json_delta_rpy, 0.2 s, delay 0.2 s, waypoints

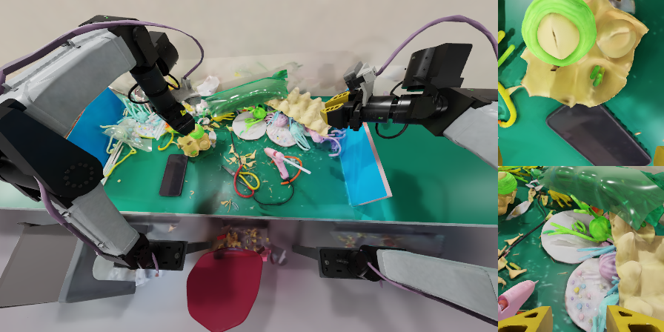R 380 -196 225, 47 74 -48, 84 -55 -1, 29. L 378 242 152, -1 1 -100, -62 -78 0, 79. Camera 57 -3 550, 42 3 -91, 4 -100 -2

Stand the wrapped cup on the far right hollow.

{"done": true}
